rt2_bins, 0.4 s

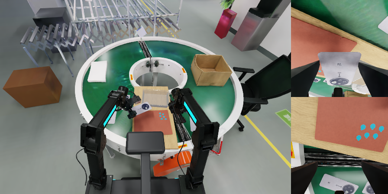R 363 -194 153, 0 0 -100, 97 25 -1, 83. L 406 93 164, 22 -38 -90, 88 48 1, 73. Camera -104 27 922, 64 -2 -76, -1 -100 2

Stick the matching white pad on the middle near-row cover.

0 128 128 128 128 128 128 1 112 163 112 127 128 189 78
